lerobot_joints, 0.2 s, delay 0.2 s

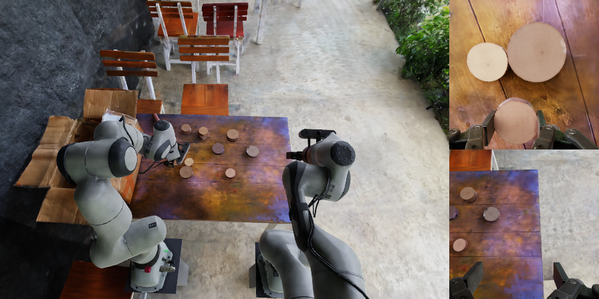R joints -6 -63 -6 -163 -1 126 -9, 350 -345 385, 46 -1 -89, 0 -100 1, 88. L joints 27 19 -28 -140 25 155 85, 479 252 37, -1 1 -100, -95 30 1, 52. Camera -149 -35 1277, 50 1 -86, 4 -100 1
{"right_j1.pos": -5.8, "right_j2.pos": -62.9, "right_j3.pos": -5.9, "right_j4.pos": -162.6, "right_j5.pos": -1.4, "right_j6.pos": 126.1, "right_j7.pos": -9.2, "right_grip.pos": 100, "left_j1.pos": 27.3, "left_j2.pos": 19.3, "left_j3.pos": -28.4, "left_j4.pos": -140.1, "left_j5.pos": 24.5, "left_j6.pos": 155.1, "left_j7.pos": 85.3, "left_grip.pos": 60}

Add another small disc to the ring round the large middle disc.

{"right_j1.pos": -5.8, "right_j2.pos": -62.9, "right_j3.pos": -5.9, "right_j4.pos": -162.6, "right_j5.pos": -1.4, "right_j6.pos": 126.1, "right_j7.pos": -9.2, "right_grip.pos": 100, "left_j1.pos": 24.3, "left_j2.pos": 21.6, "left_j3.pos": -26.5, "left_j4.pos": -139.5, "left_j5.pos": 27.2, "left_j6.pos": 157.1, "left_j7.pos": 81.9, "left_grip.pos": 14}
